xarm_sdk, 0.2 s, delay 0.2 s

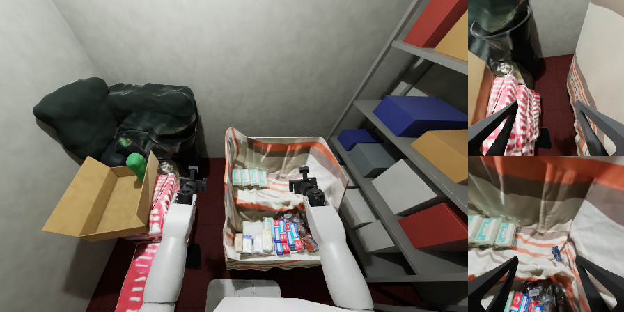R 602 -290 243, 80 -8 -60, 2 -99 16, 90. L 604 289 234, 79 6 -61, -3 -99 -13, 89. Base. Camera 162 63 956, 65 1 -76, 1 -100 0
right.set_servo_cartesian([601.8, -289.7, 242.7, 164.9, -51.9, 13.3])
right.set_gripper_position(846)
left.set_servo_cartesian([604.0, 288.6, 233.8, -167.9, -51.3, -11.1])
left.set_gripper_position(844)
base.move(0.0, 0.0, 0.0)

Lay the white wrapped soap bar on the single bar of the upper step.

right.set_servo_cartesian([601.9, -289.7, 242.8, 165.0, -51.9, 13.2])
right.set_gripper_position(843)
base.move(13.6, 1.8, 0.0)
